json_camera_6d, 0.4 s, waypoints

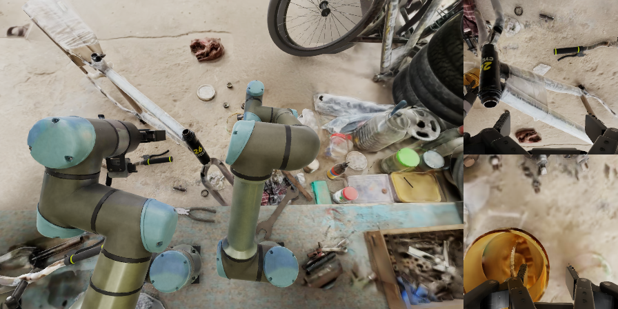R 95 -163 1194, -3 38 93, -100 3 -4, 49. L -250 -56 613, -1 -13 99, -100 2 -1, 88. Camera 1135, 3 -38 -93
{"right": {"position": [0.095, -0.163, 1.194], "rotation": [0.044, 0.926, -0.376, -0.999, 0.031, -0.040], "gripper": 0.049}, "left": {"position": [-0.250, -0.056, 0.613], "rotation": [0.023, 0.992, 0.126, -1.000, 0.025, -0.010], "gripper": 0.088}}

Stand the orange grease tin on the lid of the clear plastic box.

{"right": {"position": [0.095, -0.157, 1.207], "rotation": [0.043, 0.925, -0.377, -0.999, 0.031, -0.040], "gripper": 0.050}, "left": {"position": [-0.250, -0.056, 0.613], "rotation": [0.023, 0.992, 0.126, -1.000, 0.025, -0.010], "gripper": 0.088}}
